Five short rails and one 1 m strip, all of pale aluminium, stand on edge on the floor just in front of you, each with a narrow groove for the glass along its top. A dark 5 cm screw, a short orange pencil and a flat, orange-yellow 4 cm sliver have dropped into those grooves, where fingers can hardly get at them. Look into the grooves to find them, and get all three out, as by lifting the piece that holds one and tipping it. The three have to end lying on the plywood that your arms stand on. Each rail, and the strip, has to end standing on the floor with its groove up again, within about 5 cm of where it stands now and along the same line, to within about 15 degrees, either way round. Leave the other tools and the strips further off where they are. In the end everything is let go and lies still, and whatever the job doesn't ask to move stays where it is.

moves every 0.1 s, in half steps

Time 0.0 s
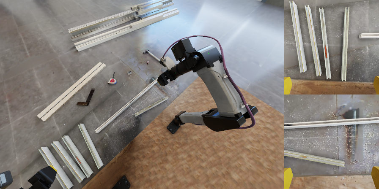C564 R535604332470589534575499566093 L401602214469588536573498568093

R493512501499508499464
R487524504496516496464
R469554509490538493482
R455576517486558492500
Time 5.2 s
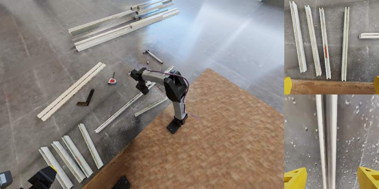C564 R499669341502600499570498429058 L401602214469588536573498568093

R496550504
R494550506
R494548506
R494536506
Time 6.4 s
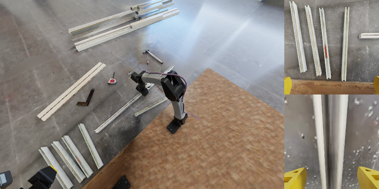C564 R498676342501600501570500429058 L401602214469588536573498568093

R500510500
R500508500
R499506501
R500506500
R500506500
R500506500
R500506500
R500506500
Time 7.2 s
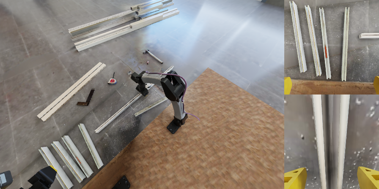C564 R498676342501600501570500429058 L401602214469588536573498568093

R500504500
hold
hold
hold
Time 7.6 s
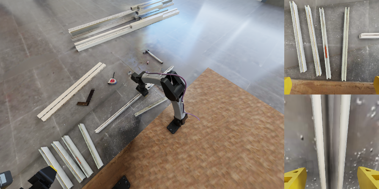C564 R498677342501600501570500429058 L401602214469588536573498568093

R500500500500502500460
R501500499500502500460
R501500499500500500460
R501500499500500500480
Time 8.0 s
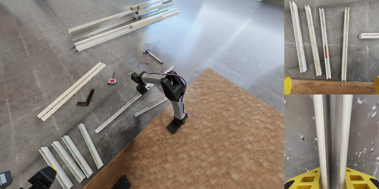C564 R498677342500600501570500429018 L401602214469588536573498568093

R501500499499500499482
R501500499500500500482
R501500499499500499482
R501486499
R501472499
R501440499
R501406499
R501374501
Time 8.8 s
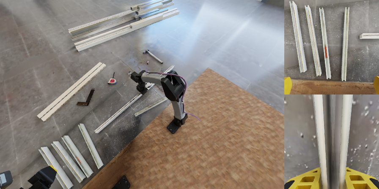C564 R498673342502600499570498429018 L401602214469588536573498568093

R501356501
R528354500504492501490
R555356498504486501490
R588374502506476500490
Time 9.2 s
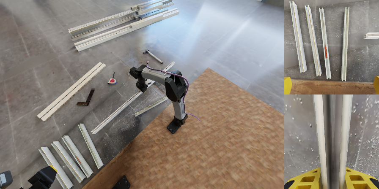C564 R500661342503600498572497431018 L401602214469588536573498568093

R606390512508468500490
R620414518511462500490
R629438512513458496490
R629452512513454493490
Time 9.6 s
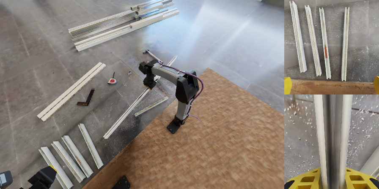C564 R516654343503600499580497441018 L401602214469588536573498568093

R622454519516452496490
R617450526521450498490
R615448529525450500490
R596436525533454496490
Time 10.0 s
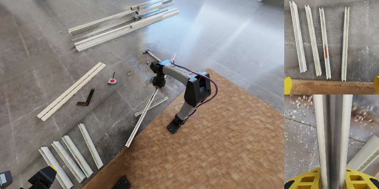C564 R534653344504600500590496456018 L401602214469588536573498568093

R578428521538458493490
R547418513542468491490
R524412507542478491490
R513410504540488491490
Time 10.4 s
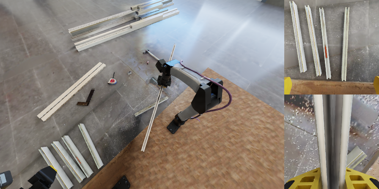C564 R540646344506599513595499468018 L401602214469588536573498568093

R506410500537492491490
R508410497534496491490
R511406494531500491490
R514398494532504493490
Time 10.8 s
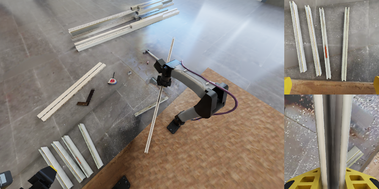C564 R539641341509597521596497472018 L401602214469588536573498568093

R513392496533504496490
R513388496535504496490
R514388494535504496490
R517396494533506496490
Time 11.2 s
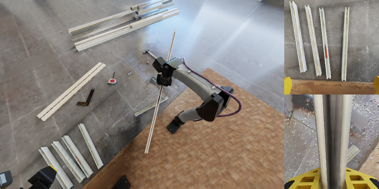C564 R537632339510596528596497473018 L401602214469588536573498568093

R518404496530506496490
R523420500527506498490
R523430503524506498490
R523438506523506500490
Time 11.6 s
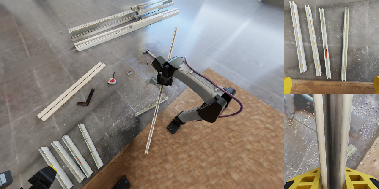C564 R537629338513595530596496472018 L401602214469588536573498568093

R518440507524504501490
R517440508524504501490
R516440510523502503490
R516440510523504503490
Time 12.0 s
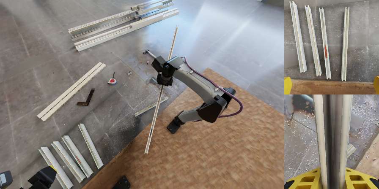C564 R537628337513595530596495472018 L401602214469588536573498568093

R516440510523502503490
R516440510523502503490
R516442510523502503490
R516440510523502503490
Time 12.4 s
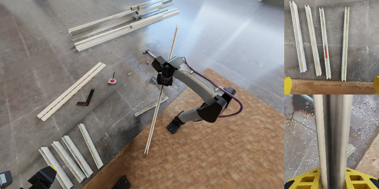C564 R537628337513595530596495472018 L401602214469588536573498568093

R516440510523502503490
R516440510523502503490
R516440510523502503490
R516442510523502503490
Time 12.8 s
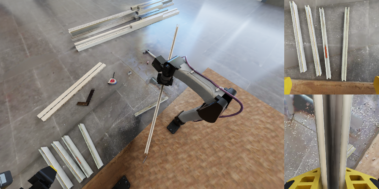C564 R538626338513594532596497471018 L401602214469588536573498568093

R516448510523502503490
R513466507516502501490
R509482506507502499490
R506488506
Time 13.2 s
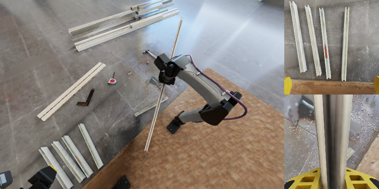C564 R539622338512592537596499471018 L401602214469588536573498568093

R506488506506502500490
R504490507507502499490
R504490507507502499490
R504490507506502500490
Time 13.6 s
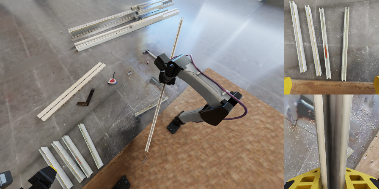C564 R539622337513592536596498471018 L401602214469588536573498568093

R504490507506502500490
R501490507
R490482507503506500490
R477474509499510501490
R452474512493518504490
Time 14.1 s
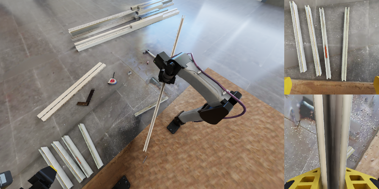C564 R537619338512592537595500469018 L401602214469588536573498568093

R435488512483526506490
R425516505476530507490
R422536496472534509490
R425560488470534510490
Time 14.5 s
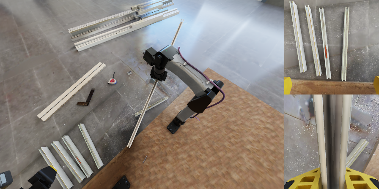C564 R525619341512595529591501458018 L401602214469588536573498568093

R425572488470536513490
R426584489472534514490
R424586495475534517490
R417588499479532518490
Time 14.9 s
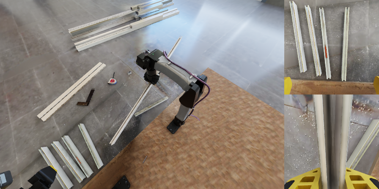C564 R515631340512598515583498444018 L401602214469588536573498568093

R412592503480532520490
R417602502480530520490
R424608500482528518490
R438618497482522516490
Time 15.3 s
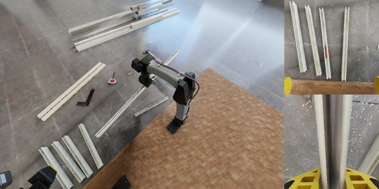C564 R505643342506600508575501434018 L401602214469588536573498568093

R446624495484518513490
R460624495487512510490
R470620493489508509490
R477608494492504509490
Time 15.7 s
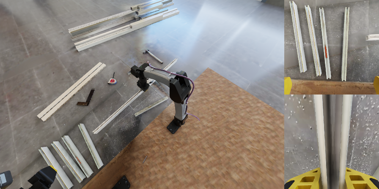C564 R501659342504600503571500430018 L401602214469588536573498568093

R482600496493504507490
R484590496494502506490
R487584493493502504490
R490576490493502504490
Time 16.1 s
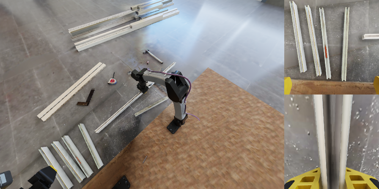C564 R500669342502600504570502429018 L401602214469588536573498568093

R493572487492500503490
R494564486492500503490
R496560487492500503490
R499550484490500501490
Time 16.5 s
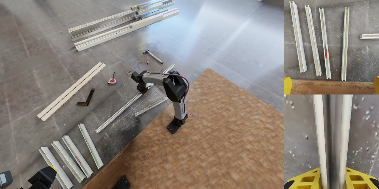C564 R499674343500600504570503429018 L401602214469588536573498568093

R501542484492500500490
R504538484492500497490
R506534483492500497490
R507534484490500496490
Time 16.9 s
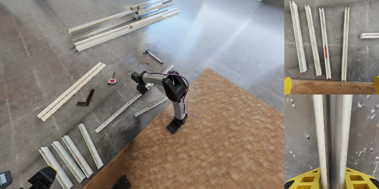C564 R498675343499600505570504429018 L401602214469588536573498568093

R508534483490500496490
R508534483490500496490
R508532483490500496490
R508532483490500496490
R508532483490500496490
R508532483490500496490
R508532483490500496490
R507530484492500497490
R508520489494500497490
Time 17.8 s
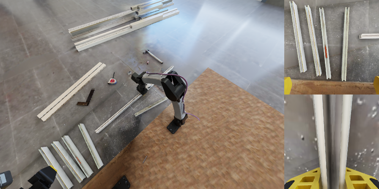C564 R498677342499600502570502429018 L401602214469588536573498568093

R508518491
R508518491
R507518490496500496522
R507518490496500496522
R508516491496500496519
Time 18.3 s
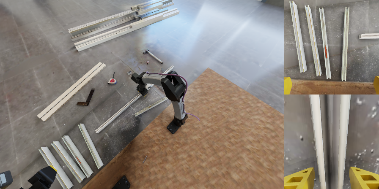C564 R498677342499600502570502429038 L401602214469588536573498568093

R507514493
R507514493
R506514491
R507496493
R507478493
R507436490497494497518
R508394489497490497518
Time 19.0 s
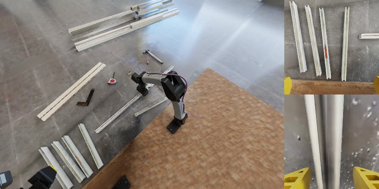C564 R499676341501600501570500429052 L401602214469588536573498568093

R513388482499462499510
R521396470500436500500
R531424457499416499500
R534448455499406499500
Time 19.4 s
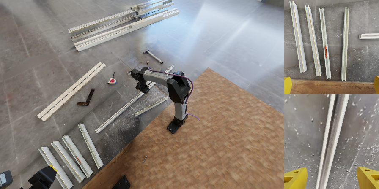C564 R499664339499600502586502449057 L401602214469588536573498568093

R538470453497400497500
R539480452496398496500
R534482455499396499500
R530480456500396500500
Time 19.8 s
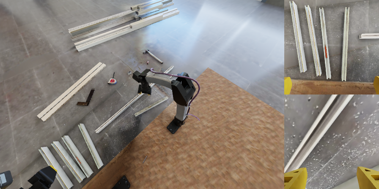C564 R504664332501600500600498492057 L401602214469588536573498568093

R525480460500396503500
R521480467501396504500
R520484469503396506500
R520486469504394507500
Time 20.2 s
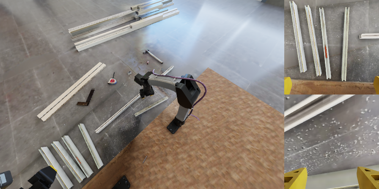C564 R509664326503600498592498539057 L401602214469588536573498568093

R518486470503394508500
R515486473504396510500
R513486476504396510500
R513488473504396510500
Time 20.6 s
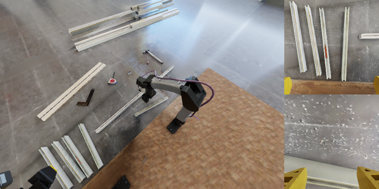C564 R513664321503600497564500577057 L401602214469588536573498568093

R513488473503396508500
R514488472503396508500
R515488473503396508500
R515490473504396510500
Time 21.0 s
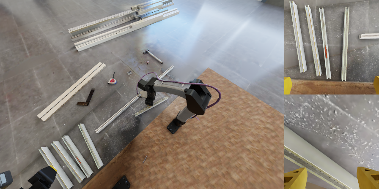C564 R517665315503600497522502598057 L401602214469588536573498568093

R515490473504396510500
R514492472503396508500
R510492476503404508500
R510492479503412508500
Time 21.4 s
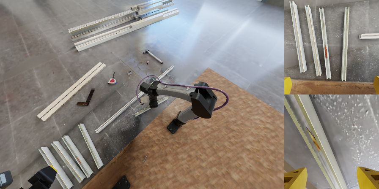C564 R520665311503600497476503597057 L401602214469588536573498568093

R507490484503432508500
R504490490504448507500
R499490496504466507500
R499490499503478506500
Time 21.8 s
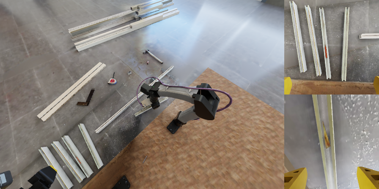C564 R521665309502600498455503589057 L401602214469588536573498568093

R499490499503486506500
R499490499503490506500
R499490499503492506500
R499490499503492506500
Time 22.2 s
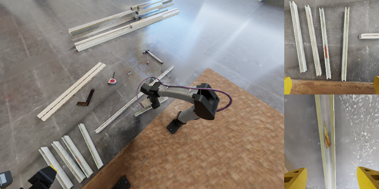C564 R521665309502600498453503588057 L401602214469588536573498568093

R499490499503492506500
R499492499503494506500
R499494499501496504500
R499494499
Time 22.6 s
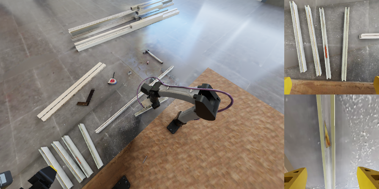C564 R521665309501600498451502587057 L401602214469588536573498568093

R499494499
R499494499
R499494499
R499494499
R499494499
R499494499
R499496499
hold
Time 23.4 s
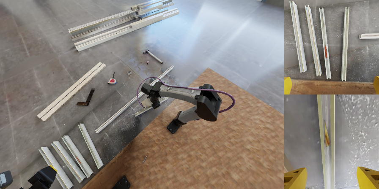C564 R521664309500600499450501587057 L401602214469588536573498568093

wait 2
R501510496
R504520493
R503532494
R499536499
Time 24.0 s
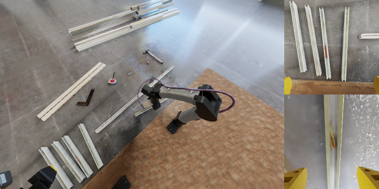C564 R523667308501600499450501587057 L401602214469588536573498568093

R494538503
R493542504
R494542503
R494544503
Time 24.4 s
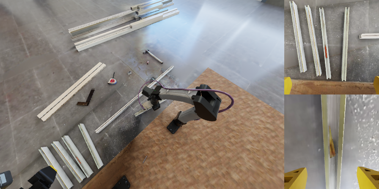C564 R522672308499600500450499586057 L401602214469588536573498568093

R496534501
R496524501
R497516503
R500514500
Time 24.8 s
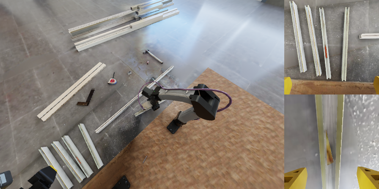C564 R521674308498600501450498586057 L401602214469588536573498568093

R501514499497502494500
R503514497497502494500
R504514499497502494500
R504514499496502496500
R504514499496502496500
R504514499496502496500
R504514499497502494500
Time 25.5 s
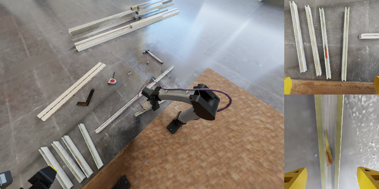C564 R521674308498600501449498586057 L401602214469588536573498568093

R504514499497502494500
R504514499497502494500
R504512499496502496500
R504510499
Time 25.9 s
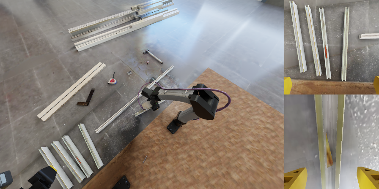C564 R521674308498600501449499586057 L401602214469588536573498568093

R504510499
R504510499
R504510499
R504510499
R504510499
R503508500
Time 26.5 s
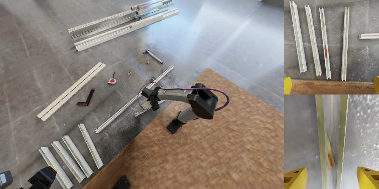C564 R522675308500600500449500586057 L401602214469588536573498568093

hold
hold
hold
hold
R497498500500502500460
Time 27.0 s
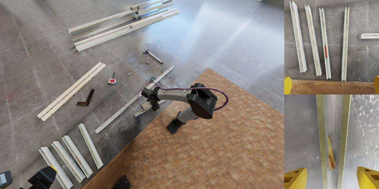C564 R522676308500600499449501586047 L401602214469588536573498568093

R497498500500502500460
R499498501500502500461
R499498501500502500481
R499498501500502500482
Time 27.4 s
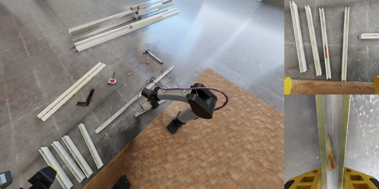C564 R522676308500600499449501586018 L401602214469588536573498568093

R499498501500500500482
R499484501
R499468501
R497428500
R497390500
R503372492503488503490
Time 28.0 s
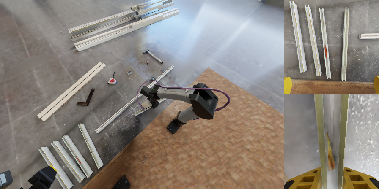C564 R520668309500600499449500586018 L401602214469588536573498568093

R518376476503476500490
R539414457501462493490
R545444449501452487490
R545466452503448489490
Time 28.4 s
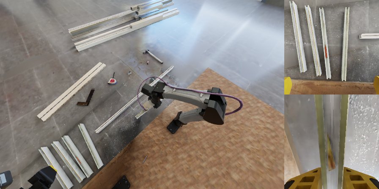C564 R522658305499600500438499579018 L401602214469588536573498568093

R544476456504446490490
R546486456507446490490
R548488455507444490490
R546490456508444491490
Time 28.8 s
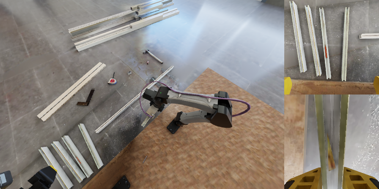C564 R526656298501600503418499557018 L401602214469588536573498568093

R545488460507446493490
R544492462510446493490
R544494462511446491490
R539502466520456489490
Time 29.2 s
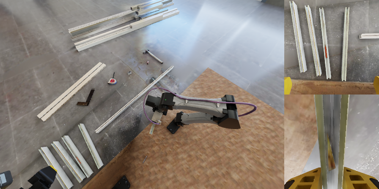C564 R530657291501600507405499532018 L401602214469588536573498568093

R535506473527466487490
R528502486532482487490
R520494497535496490490
R516476504535506493490
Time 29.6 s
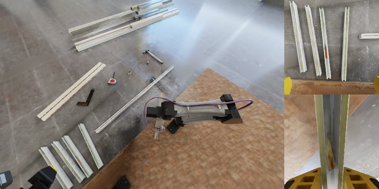C564 R532658286503598520401500516018 L401602214469588536573498568093

R517468506534510491490
R517460506534512491490
R511450506534512494490
R507448507531510497490
